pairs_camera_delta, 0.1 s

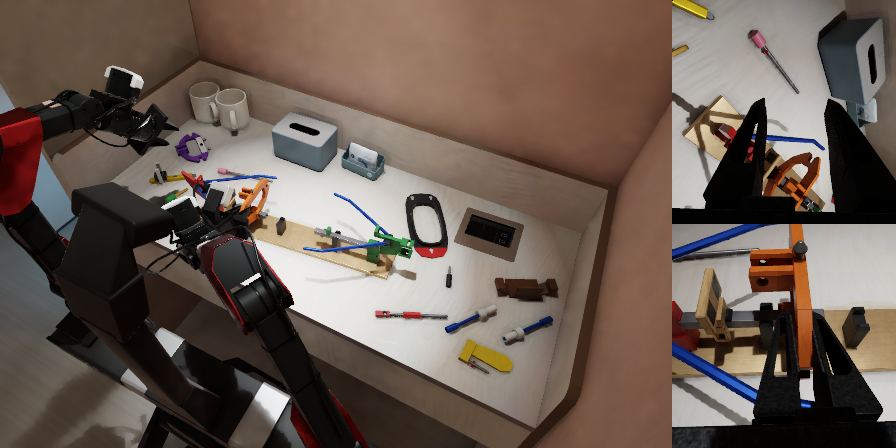R -206 -30 1037, 35 -43 83, 93 26 -26, 8. L -378 -203 1062, 34 1 94, 64 -74 -22, 33. Camera 854, 0 -67 -74

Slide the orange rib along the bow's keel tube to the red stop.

R: position x=-6 y=-1 z=-2 rotation rx=+0.1 ry=-1.3 rz=+0.2 grip=+12 | L: position x=+12 y=+14 z=+3 rotation rx=-5.9 ry=-2.7 rz=-1.7 grip=+41
